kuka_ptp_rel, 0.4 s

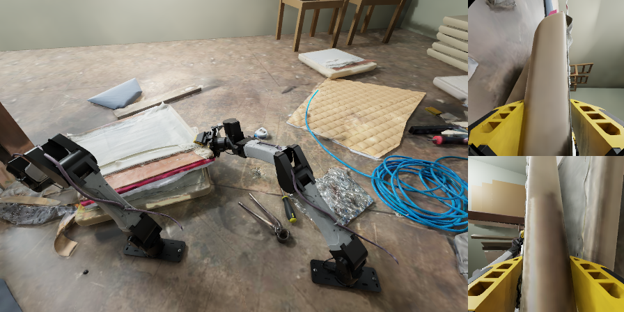R joints 45 153 129 3 -40 65, 416 254 124, 5 96 -26, 18 -27 -95, 57. L joints 76 122 82 -16 72 -27, 262 716 123, 96 -5 -27, 26 -18 95, 57. Camera -306 -6 756, 73 10 -68, 14 -99 0

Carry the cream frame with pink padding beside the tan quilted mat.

R: PTP_REL {A1 -0.36, A2 -2.57, A3 -0.43, A4 -3.01, A5 -0.03, A6 0.03}
R: GRIP(17.1)
L: PTP_REL {A1 -0.04, A2 -3.05, A3 -0.04, A4 -3.09, A5 -0.46, A6 -0.34}
L: GRIP(16.7)
